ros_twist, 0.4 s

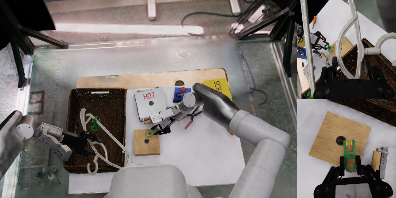R 375 -42 83, -22 62 -75, 93 37 4, 21. L 280 201 236, -21 -83 -51, -70 49 -51, 48. Camera 14 -5 1238, 41 -1 -91, -7 -100 -2

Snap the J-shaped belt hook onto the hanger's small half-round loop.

right_twist: {linear: {x: -0.029, y: 0.074, z: 0.083}, angular: {x: 0.50, y: -0.43, z: 0.01}}
right_gripper: {position: 0.000}
left_twist: {linear: {x: 0.000, y: 0.000, z: 0.000}, angular: {x: 0.00, y: 0.00, z: 0.00}}
left_gripper: {position: 0.009}
